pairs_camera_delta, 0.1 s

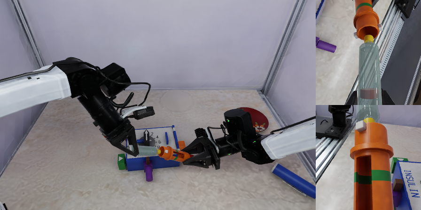R 83 159 626, -96 27 3, -17 -68 71, 32. L -67 119 545, 53 80 28, 43 3 -90, 26. Camera 665, 0 -77 -64

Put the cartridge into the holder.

R: position x=+0 y=+0 z=+0 rotation rx=+0.0 ry=-0.1 rz=+0.0 grip=-32 | L: position x=+11 y=+2 z=+6 rotation rx=+0.4 ry=+0.9 rz=+0.4 grip=-4
